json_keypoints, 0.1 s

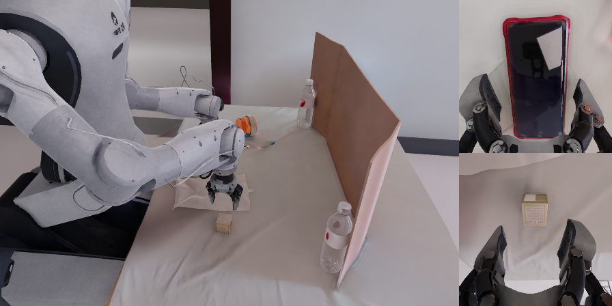R 389 -17 100, 0 9 -100, 100 -8 -1, 70. L 266 486 19, 4 47 -88, 98 -17 -5, 99. Camera 507 -775 827, -11 81 -57, 99 14 0
{"right": {"points": [389.1, -27.9, 219.3, 344.5, -13.2, 100.1, 433.7, -20.7, 99.4]}, "left": {"points": [261.8, 429.7, 124.3, 324.7, 476.1, 15.5, 207.6, 496.3, 21.5]}}

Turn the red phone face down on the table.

{"right": {"points": [389.1, -27.7, 219.2, 344.4, -13.0, 100.0, 434.0, -20.6, 99.4]}, "left": {"points": [261.9, 429.2, 120.5, 325.2, 475.5, 11.8, 207.5, 495.9, 17.7]}}
